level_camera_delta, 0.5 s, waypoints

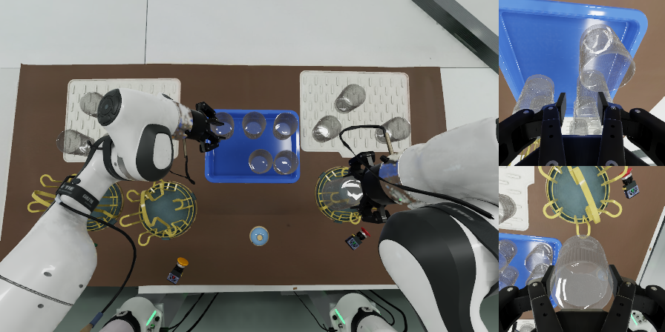R 247 555 5, -6 99 -11, 13 -10 -99, 69. L -76 709 188, 48 87 10, -10 -6 99, 41. Camera 856, 2 99 12, 100 -2 0

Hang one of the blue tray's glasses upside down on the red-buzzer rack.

R485520495502500473460 L502508502498500530499
